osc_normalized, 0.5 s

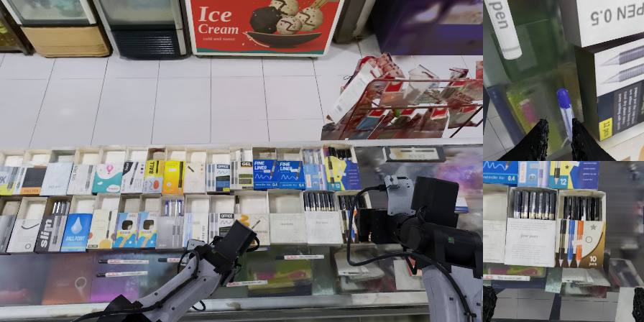R 272 -271 225, 47 2 -88, 0 -100 -2, 94. L 253 70 27, 34 -4 -94, 92 -20 34, 19. Camera 40 48 934, 48 -3 -88, -4 -100 1

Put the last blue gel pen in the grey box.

[0.000, 0.000, 0.000, 0.000, 0.000, 0.000, -1.00, 0.056, -0.003, -0.002, 0.000, 0.000, 0.000, 0.59]
